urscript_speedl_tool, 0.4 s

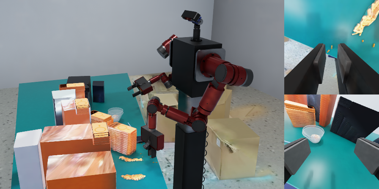R -79 760 2142, -86 37 -34, -45 -28 85, 78. L 55 875 1435, 1 100 0, -59 0 81, 19. Camera 935, 0 34 94, 100 0 0

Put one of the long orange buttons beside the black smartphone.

speedl(in_tool([0.000, 0.000, 0.000, 0.00, 0.00, 0.00]), a=5) # right
rq_move(1) # right
speedl(in_tool([-0.007, 0.004, 0.068, 0.00, 0.01, 0.20]), a=5) # left
rq_move(197) # left
